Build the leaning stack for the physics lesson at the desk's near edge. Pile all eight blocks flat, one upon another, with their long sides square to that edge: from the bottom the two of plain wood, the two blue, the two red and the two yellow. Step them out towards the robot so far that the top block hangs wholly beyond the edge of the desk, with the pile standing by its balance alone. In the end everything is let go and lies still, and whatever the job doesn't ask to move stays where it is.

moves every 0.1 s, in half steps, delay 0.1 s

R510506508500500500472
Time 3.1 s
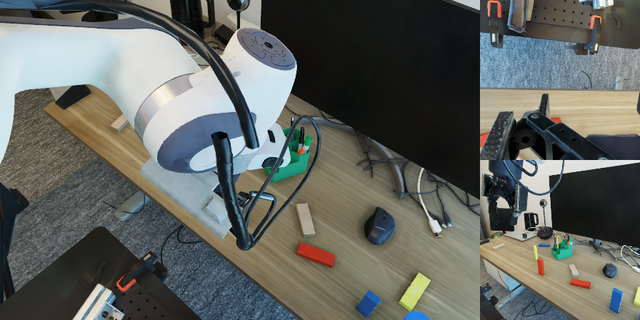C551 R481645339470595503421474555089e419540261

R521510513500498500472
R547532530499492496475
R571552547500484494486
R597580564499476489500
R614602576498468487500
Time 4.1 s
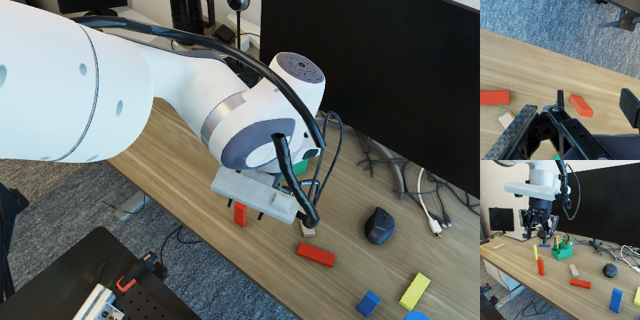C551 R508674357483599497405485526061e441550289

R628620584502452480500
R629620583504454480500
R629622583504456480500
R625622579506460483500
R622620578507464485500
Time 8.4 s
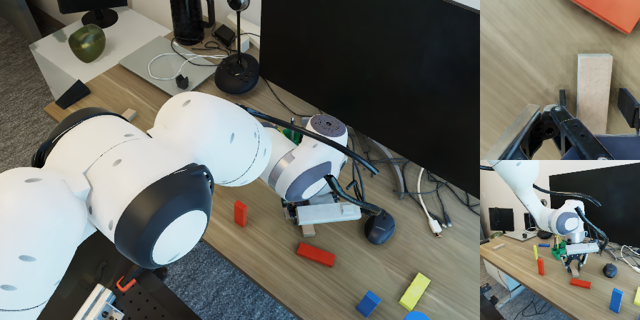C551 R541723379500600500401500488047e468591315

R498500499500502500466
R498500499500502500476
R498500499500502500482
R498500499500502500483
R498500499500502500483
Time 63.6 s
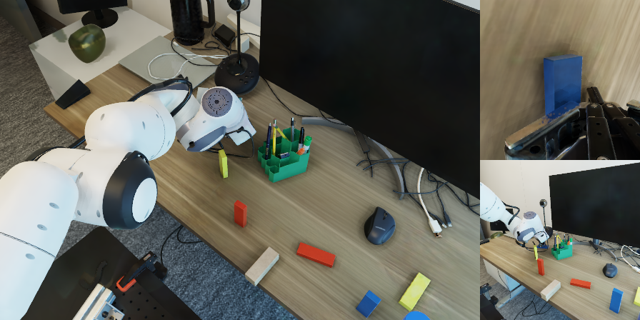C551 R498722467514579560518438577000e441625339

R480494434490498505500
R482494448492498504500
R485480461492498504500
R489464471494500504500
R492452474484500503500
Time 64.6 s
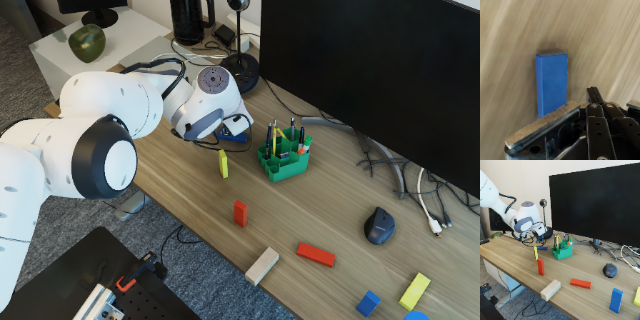C551 R494713459512590542517457589000e435610340

R504474451444512496500
R511488453451512496500
R518504464462512494540
R521518473473510493540
R521526482482508492540
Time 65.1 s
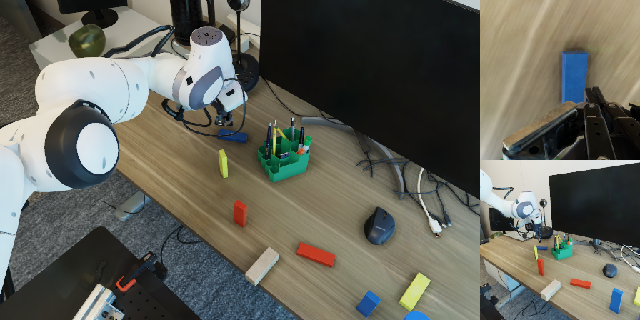C551 R491710453513598517520481596019e431610341

R519526487487506494540
R521516488489506494537
R521506488491506495527
R523498489491506495517
R521494486491506495508
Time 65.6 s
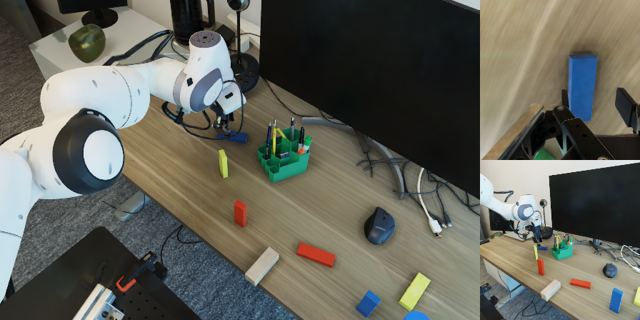C551 R491714453513598516519482596061e432614341

R521494486491506495500
R521496486491508495500
R518496489493506496500
R513500494497504497500
R505502497
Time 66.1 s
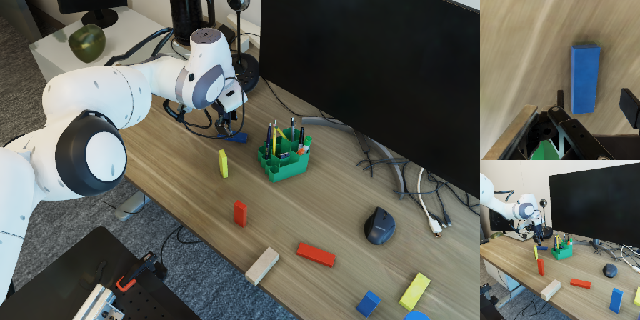C551 R494713452516598512522485596061e433615341

hold
hold
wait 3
R497508501
R497518503
R496532505
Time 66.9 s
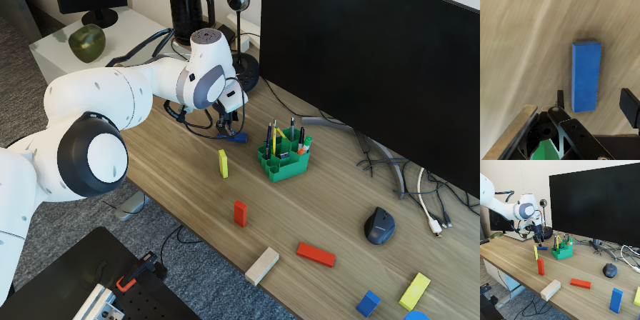C551 R494714451516598511522485596061e433617341

R498544506
R500544506
R502540507
R504528508
R504518508
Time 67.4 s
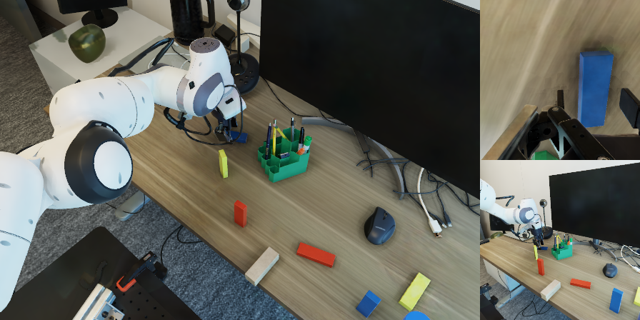C551 R493721451517598510522486597061e434621341

R504510508
R504504508
R504502508
R502500507
R502502507
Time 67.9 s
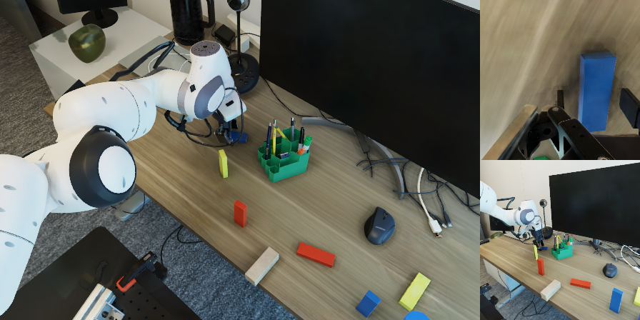C551 R493722452517598511522486597061e435623341

R501502504
R501502504
hold
R499500502501500503460
R499500502500500500460
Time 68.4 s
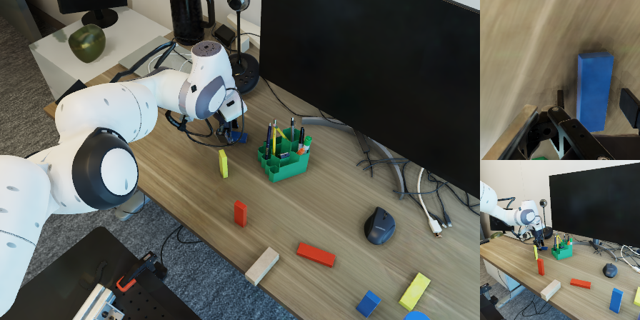C551 R494722452516598512522485596057e435624341

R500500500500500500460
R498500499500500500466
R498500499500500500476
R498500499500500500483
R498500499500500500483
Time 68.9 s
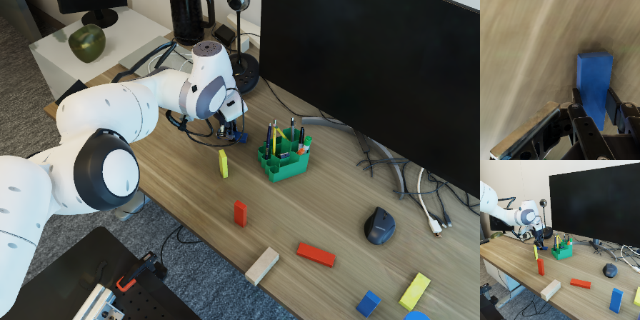C551 R493721452516598512522485596030e435622341

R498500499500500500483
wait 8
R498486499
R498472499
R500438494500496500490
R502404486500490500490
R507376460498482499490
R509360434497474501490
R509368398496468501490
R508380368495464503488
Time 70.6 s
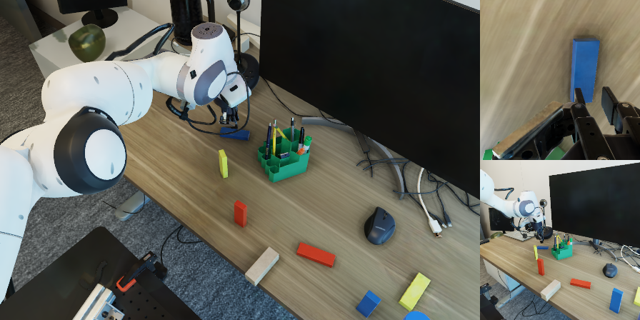C551 R496703451516597515512483598019e433607339

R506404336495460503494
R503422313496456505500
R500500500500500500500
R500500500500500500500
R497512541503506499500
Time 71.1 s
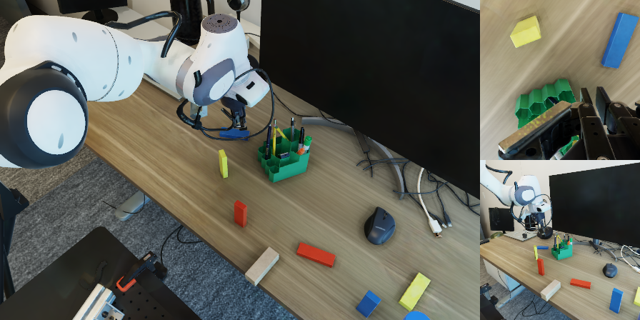C551 R500691434513598516496484599013e430584333

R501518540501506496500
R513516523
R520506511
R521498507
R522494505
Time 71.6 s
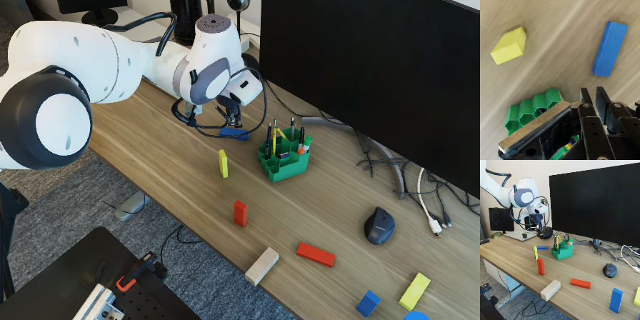C551 R498693438514598517498483599013e430587334

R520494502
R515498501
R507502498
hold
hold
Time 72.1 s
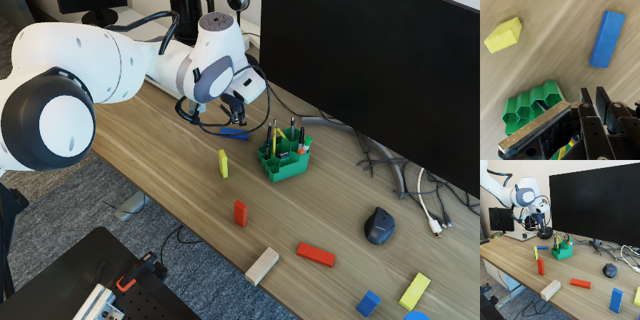C551 R501693439516597517498483599013e431588335

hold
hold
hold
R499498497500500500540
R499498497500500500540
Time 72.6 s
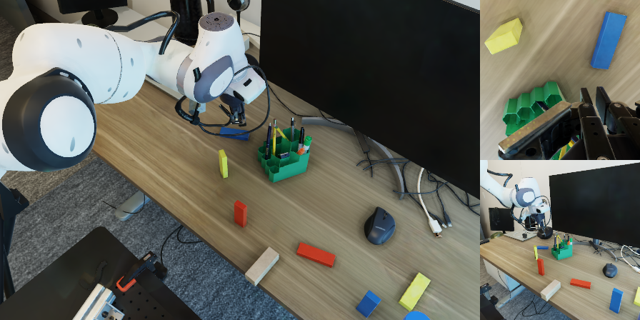C551 R501693439515597517498484599016e431588335

R508484482498498499540
R518470464498496499534
R529464438497492497525
R532462416497486497515
R533466401497484497506
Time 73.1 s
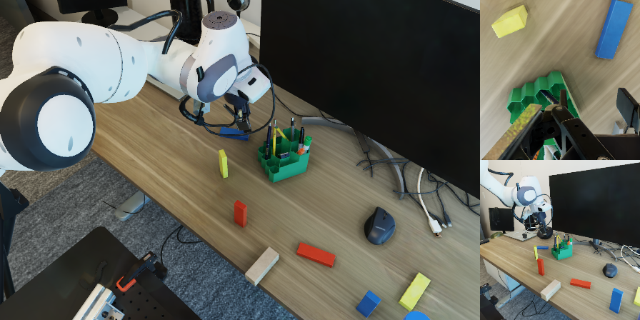C551 R507690433518597514496486599061e431585333

R531472394497480495500
R529476394497480495500
R527480393498478493500
R512484418499482496500
R514486418500482494500
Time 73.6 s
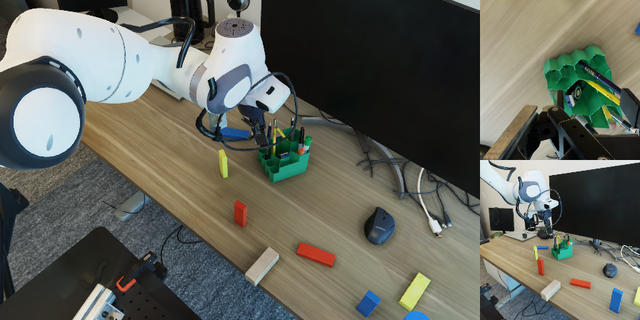C551 R515687418520597512487490599061e433577328

R517488415501480492500
R525488405499476489500
R516488421501480492500
R517488417501480492500
R517486415501478492500
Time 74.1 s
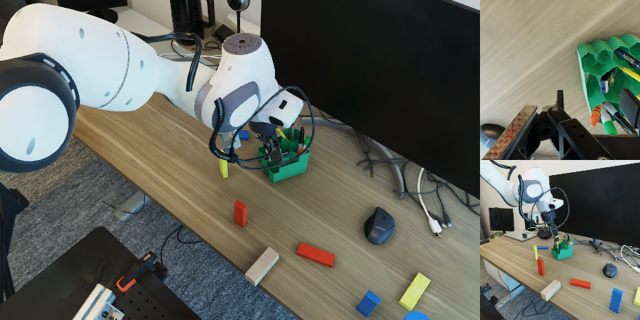C551 R522687405524596511477494597061e434571323

R524488407501476490500
R518488422503480492500
R518488420503480492500
R519488418501478490500
R521490410502476488500
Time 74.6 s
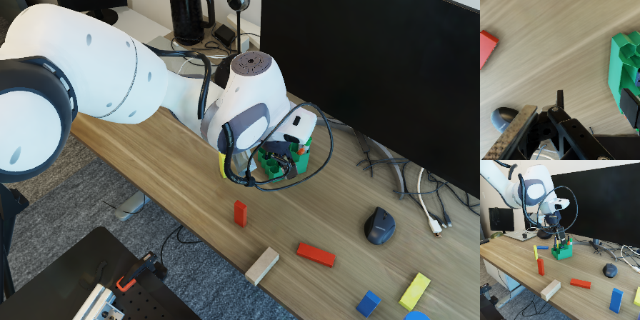C551 R529687393528595512468497595061e436567319

R512490424503480491500
R513490422503478491500
R516490421503476491500
R520490414502474488500
R511490428503480491500
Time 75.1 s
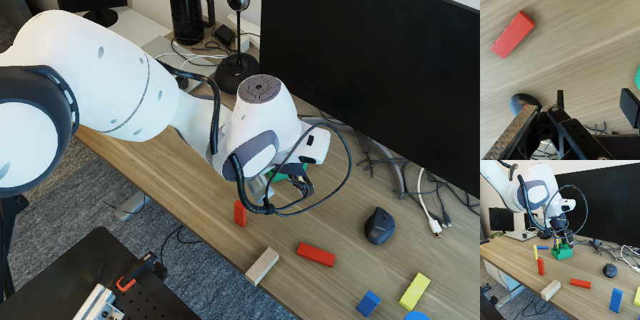C551 R536687379533594514458501591061e439564314

R512490426503480491500
R512490424504478489500
R519490416504474487500
R510490432506480489500
R513488428506480489500
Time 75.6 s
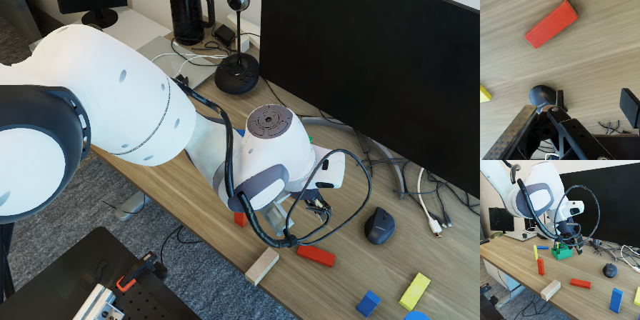C551 R544688365537591517449505586061e445561307

R514488427504480489500
R507486439504482489500
R512488432504482489500
R513488428504480487500
R516490425504480487500
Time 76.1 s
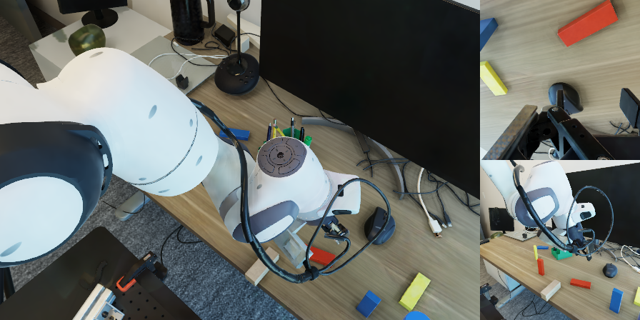C551 R549689355539590521443506582061e452560300

R521490418504480487500
R521490418502482486500
R519490422502482486500
R517490423502482486500
R516494425502482486500
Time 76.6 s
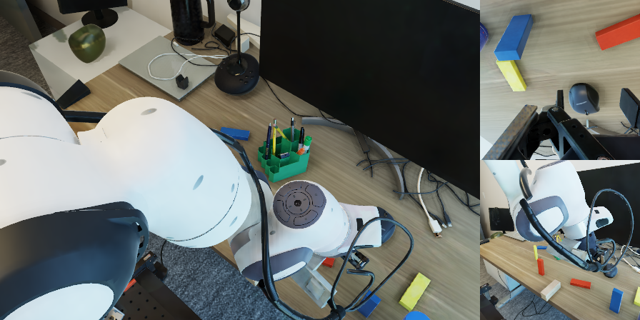C551 R556690341541587526436507577061e462560287

R520498420502482486500
R526504416503484484500
R526512422502486486500
R523518432502486486500
R517518449502488488500
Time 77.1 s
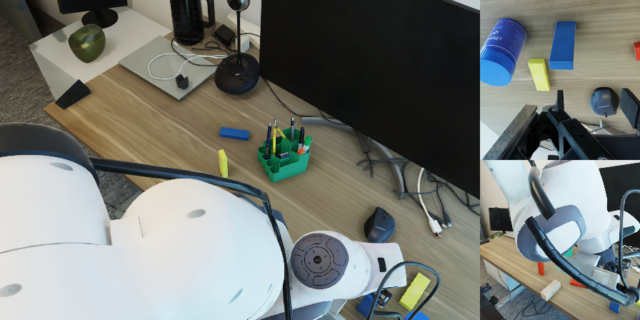C551 R563692324543585530431510571061e469562271

R511518466503490491500
R507516479503492492500
R506512487503494492500
R507510492503494492500
R508508494501496492500
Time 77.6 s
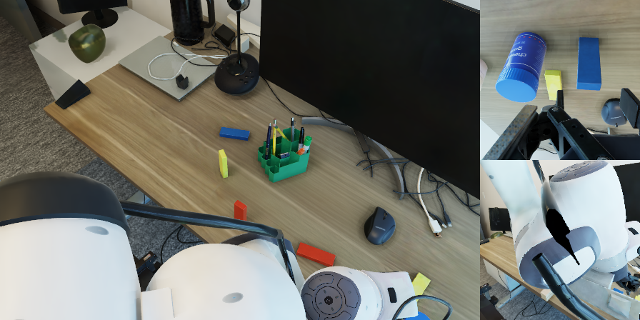C551 R565696319543585531430510570061e473564265

R508506496501496492500
R504508499501496492500
R502510501501496492500
R503512499501496492500
R503510499501496492500
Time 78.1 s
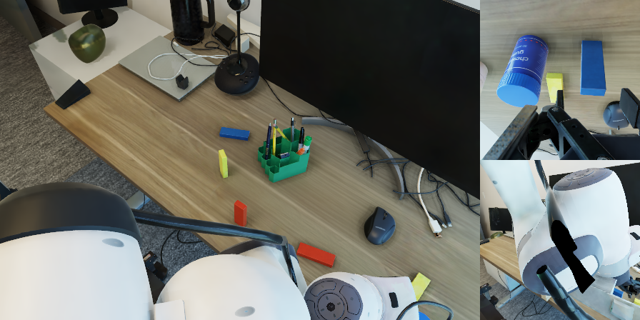C551 R566698319543584532429510570061e474566264

R503504499501496492500
R503500499501496492500
R501498498501496492500
R501496498501496492500
R501496498501496492500
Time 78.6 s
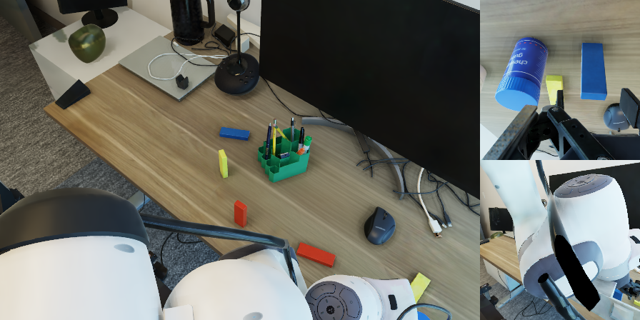C551 R566699319544584532429510570061e476567264

R498498499500496494500
R494500500
R492500499
R492498499
R494498500
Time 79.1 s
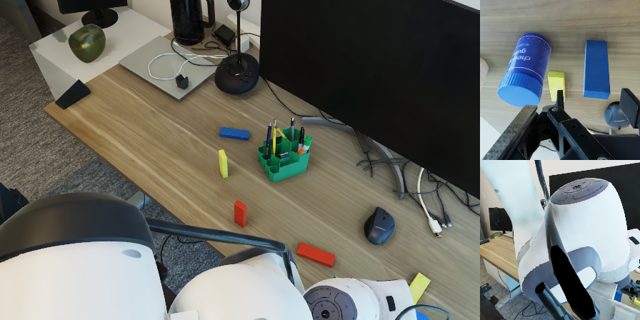C551 R566699318546583533429512569061e476568264

R496496499
R498496499
R498496499
R498496499
R498496499
R498496499
R499496497
R499496497
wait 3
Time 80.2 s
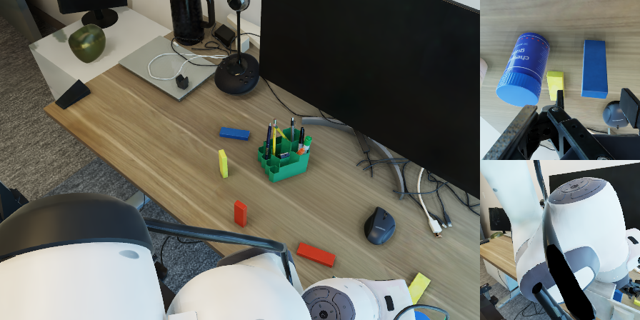C551 R566698319546583533428512569061e476568264

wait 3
R504516508
R508530513499502502500
R511554518
R514576521
R518580521
R523574518
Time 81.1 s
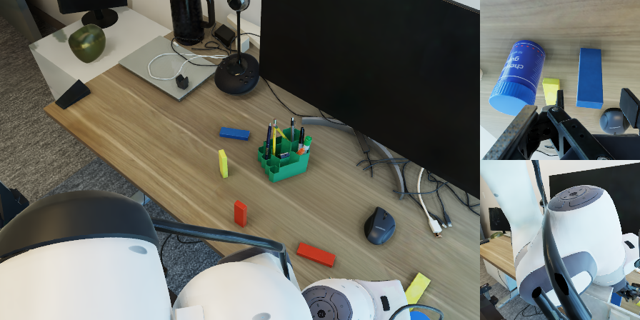C551 R564704319544584532427512568061e478570265

R525560513
R526546511
R526532511
R524522510
R522518509
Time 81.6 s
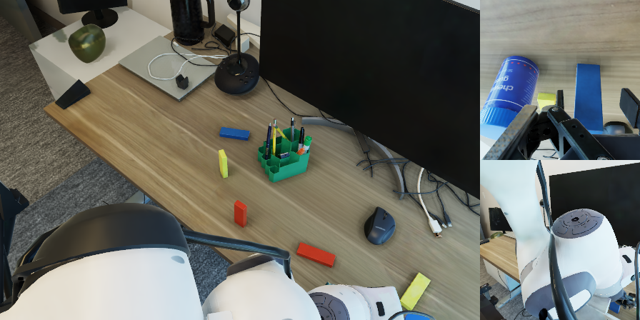C551 R565710320543584533428510569061e481575266

R520516509
R520516509
R520516509
R516516508
R513514506
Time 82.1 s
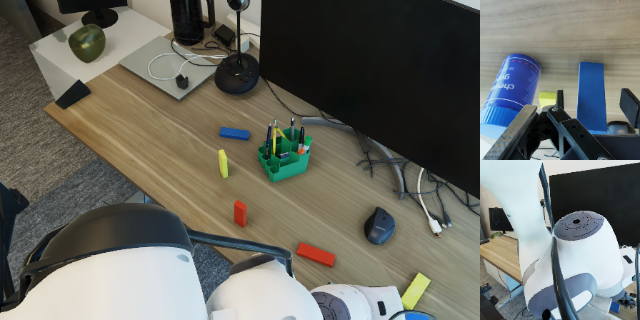C551 R567711321545583533429511569061e482576267

R508508503500502500460
R504502499500500500460
R501498498500500500460
R499496497500500500466
R497496497499500502476
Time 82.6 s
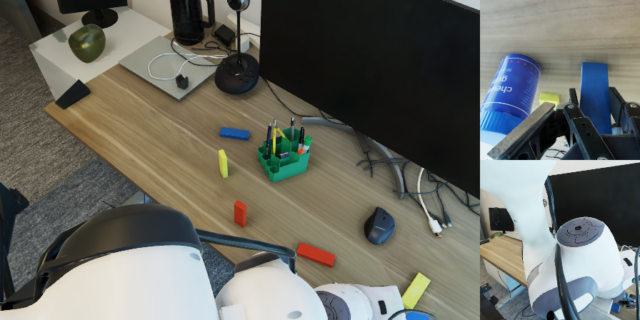C551 R568712321545583532429512570029e483578268

R497496497499500502483
R496496499499500502484
R496496499499500502484
R496496499
R496496499
R496496499
R496496499
R496496499
R494498498
R494498498
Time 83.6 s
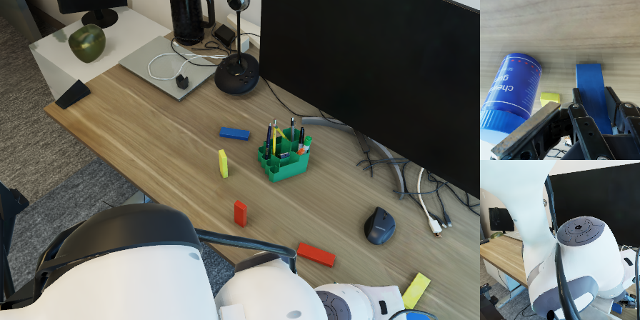C551 R568712321545583532429512570029e483578268

R494500498
R494484498
R494468498
R479454506493500508490
R465446511484500516490
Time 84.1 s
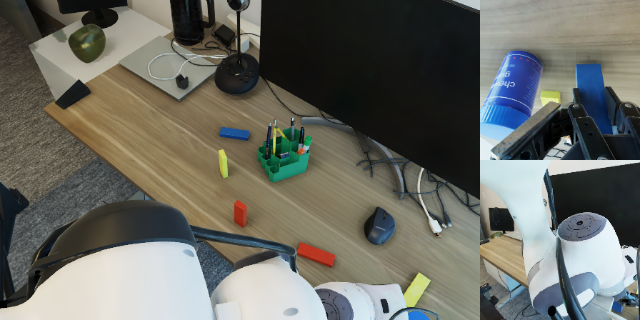C551 R568710321544584532429512569029e480574270

R451448522478498522490
R442452529472498527490
R435460531469500530490
R434468529467502531490
R437476525464502532490
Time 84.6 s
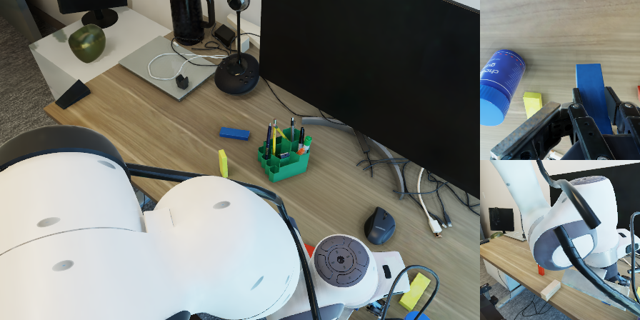C551 R557703325527595517425510565029e469564281

R443484525462502532490
R452490524460500533490
R459496522458500532490
R465500522456500532490
R472504522454500531490
